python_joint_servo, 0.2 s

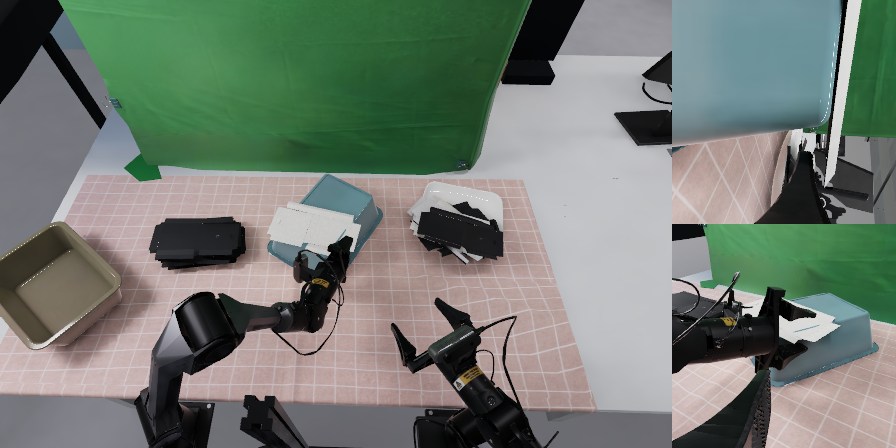R joints 30 11 -7 0 8 0, 174 -195 220, 85 50 -16, 51 -86 0, 100. L joints -56 117 -58 -43 -48 -67, 383 -53 115, 89 -39 -24, 22 -9 97, 58. Camera -101 -39 941, 56 1 -83, 2 -100 0
right.servo_j([0.524, 0.199, -0.126, 0.000, 0.135, -0.002])
right.gripper.move(0.100)
left.servo_j([-0.979, 2.044, -1.009, -0.751, -0.845, -1.161])
left.gripper.move(0.058)

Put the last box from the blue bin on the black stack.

left.servo_j([-0.964, 2.062, -1.035, -0.746, -0.839, -1.140])
